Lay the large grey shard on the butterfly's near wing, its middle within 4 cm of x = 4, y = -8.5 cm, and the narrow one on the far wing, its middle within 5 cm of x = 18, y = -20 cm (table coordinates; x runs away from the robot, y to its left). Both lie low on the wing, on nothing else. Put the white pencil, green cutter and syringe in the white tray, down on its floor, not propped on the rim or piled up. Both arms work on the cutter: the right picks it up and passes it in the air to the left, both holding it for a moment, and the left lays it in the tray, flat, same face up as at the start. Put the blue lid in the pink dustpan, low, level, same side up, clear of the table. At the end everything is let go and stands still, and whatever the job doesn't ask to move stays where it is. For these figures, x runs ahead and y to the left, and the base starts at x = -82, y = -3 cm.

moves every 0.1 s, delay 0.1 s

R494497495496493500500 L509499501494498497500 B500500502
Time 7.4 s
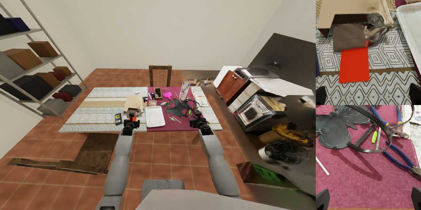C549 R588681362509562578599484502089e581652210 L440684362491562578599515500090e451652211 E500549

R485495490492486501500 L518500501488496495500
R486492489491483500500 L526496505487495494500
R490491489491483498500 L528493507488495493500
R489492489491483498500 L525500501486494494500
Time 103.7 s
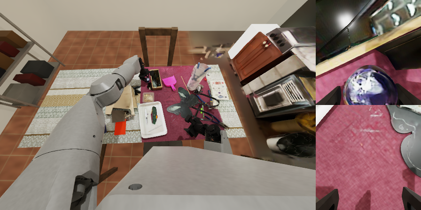C568 R553670279465589530565500576069e565636155 L472690397526596493471501404056e440599301 E500568

L500502499500500500490
L499503499500500500490
L499502500500500500495
L499502500500500500495
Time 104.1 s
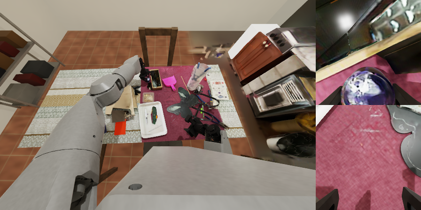C568 R553670279465589530565500576069e565636155 L473690396526596493470501405052e439599301 E500568

L494479502500500500495
L488456503500500500505
L493452506501495500500
L501454511502489500500
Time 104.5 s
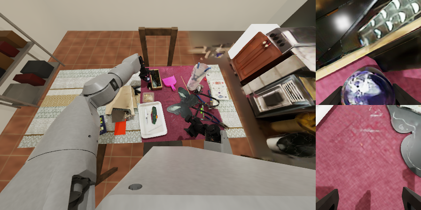C568 R553670279465589530565500576069e565636155 L472683395525596491470499405052e433597300 E500568

L520474505501486500500
L536491499500484499500
L532501497500490499500e507512497
L531502495500490499500e508514497
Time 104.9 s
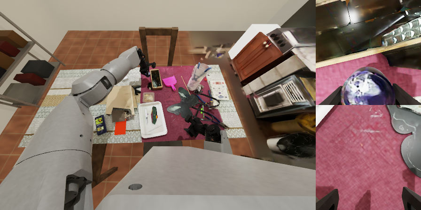C568 R553670279465589530565500576069e565636155 L476672398525597498490501400052e427593300 E500568

L535501496500486500500
L528500497500489499500
L531498498500489499500
L535497499500485499500
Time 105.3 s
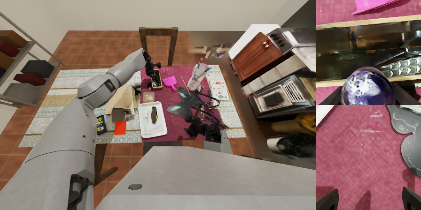C568 R553670279465589530565500576069e565636155 L488672396525597502509500400052e430598298 E500568

L529498499500490499500
L534499497500490499500
L536498499500485500500
L528499498500489499500
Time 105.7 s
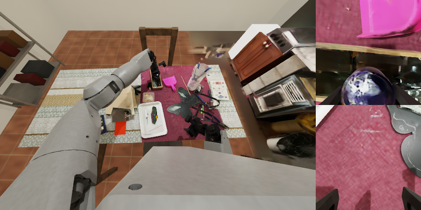C568 R553670279465589530565500576069e565636155 L498671396524597507528500404052e435601298 E500568

L534499496500490498500
L536499497500485499500
L528500497500489499500
L535500494500490499500
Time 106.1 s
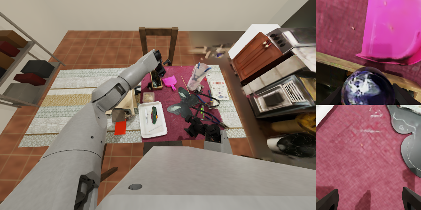C568 R553670279465589530565500576069e565636155 L509670396523597512546501411052e441604298 E500568

L535499497500485499500
Re497490498 L523493502500486501500e499435532
Re497490498 L512486511501485502500e501440529
L519486510501480503500e511441529
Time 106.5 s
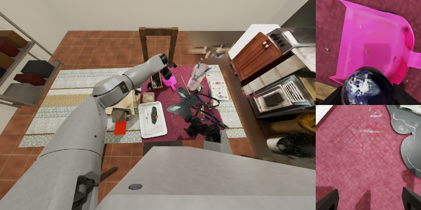C568 R553672279465589530564499576069e565636155 L522673392526596512550497413052e443599301 E500568

R500498499 L525491508501477503500e519452525
L527494504500479502500e522464520
L524504500499484502500e524479512
L518508501500489502500e522490507
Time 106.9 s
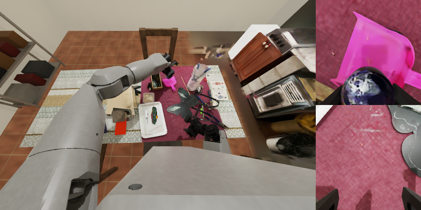C569 R553671275465589530565500576069e564634150 L527671390523596517564498423052e446588303 E500568

L512508503501494501500
L506506503
L504506502
L501507501
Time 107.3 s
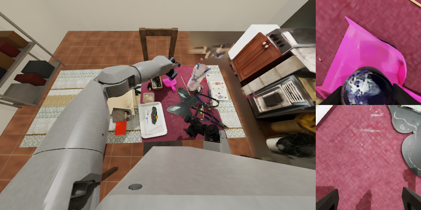C569 R553671275465589530565500576069e564634150 L532675390520596518570499428052e452587304 E500568

L502505502
L505504500500499500500
L507504499
R500498500 L505503499
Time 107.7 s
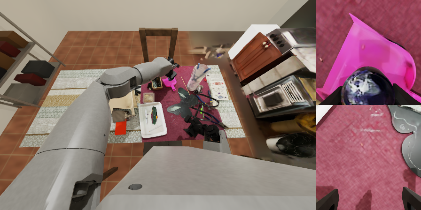C569 R553671275465589530565500576069e564634150 L531679390519597518571500429052e453588303 E500568

R500498500 L503500500
R500498500 L501497502e501503498
R500498500 L501496502e501503498
R500498500 L501498500
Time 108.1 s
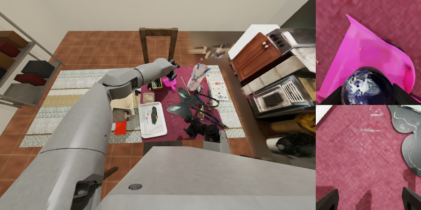C569 R553671275465589530565500576069e564634150 L532679390519596519571500429052e454589303 E500568

R500498500
R500498500 L501497501
R500498500 L500497501
R500498500 L499498501
R500498500 L500498500
R500498500 L501498500
R500498500 L501498501
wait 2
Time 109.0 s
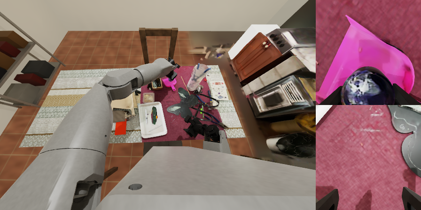C569 R553671275465589530565500576069e564634150 L532680390519596519571500430052e454590303 E500568

L501498499
L501498499
L500504499
L498510500500501500500
L499515498
L498515498500502501500
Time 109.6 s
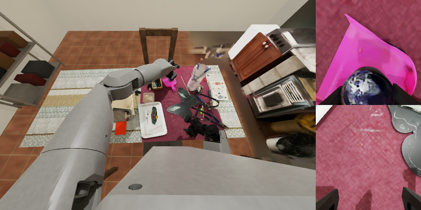C569 R553671275465589530565500576069e564634150 L532681390520596518571499429052e455591302 E500568

L499513497
L500510499e505509495
L501506500e504509495
L501507498
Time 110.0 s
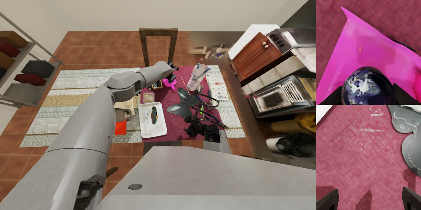C569 R553671275465589530565500576069e564634150 L531687390519596518569500428052e458593301 E500568

L501504498
hold
L500498500500500500516
L500498500500500500516
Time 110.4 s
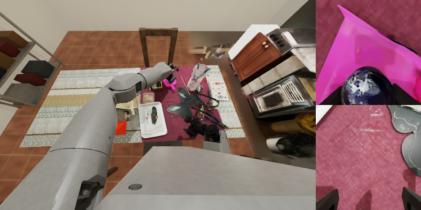C569 R553671275465589530565500576069e564634150 L531688390519597518570499428052e459595300 E500568

L500498500500500500511
hold
hold
hold
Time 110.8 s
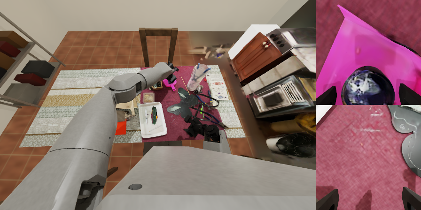C569 R553671275465589530565500576069e564634150 L531688390519597518570499428067e457594301 E500568

hold
L496478496
L492456492
L484446487500500498500
L471444493503499498500
L464459489504498498500
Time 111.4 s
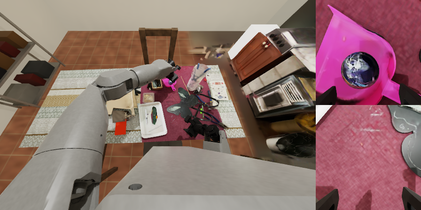C569 R553671275465589530565500576069e564634150 L533678383521596516568497427067e448590302 E500568

L464476483504498498500
L467489475502498498500
L469494472501498498507
L471491473502498497507e456489484
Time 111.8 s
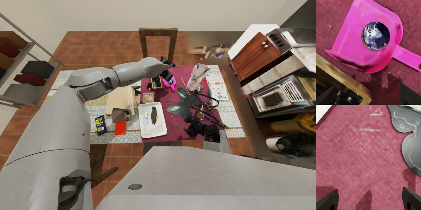C569 R553671275465589530565500576069e564634150 L519665379522595522570501429067e427584299 E500568

L471486478503498497500e458485484
L469482481503499498500
L470481482503498497500
L472484482503498497500
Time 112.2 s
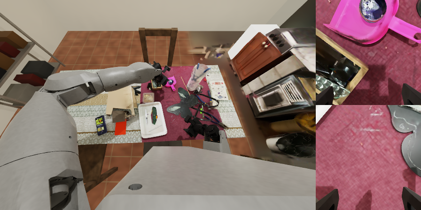C569 R553671275465589530565500576069e564634150 L509662366525593525571499430074e410582292 E500568

L480490488502498498500
L483494490501498499506
L486493489501499499506
L489492488501500498500
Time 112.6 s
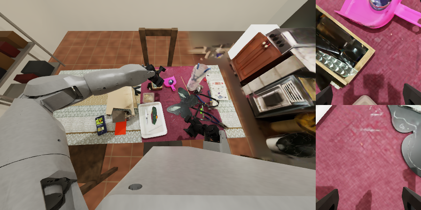C569 R553671275465589530565500576069e564634150 L501658362527592528573500431077e400580286 E500568

L488493492502499499500
L489494494
L491495495
L494495495501499499500
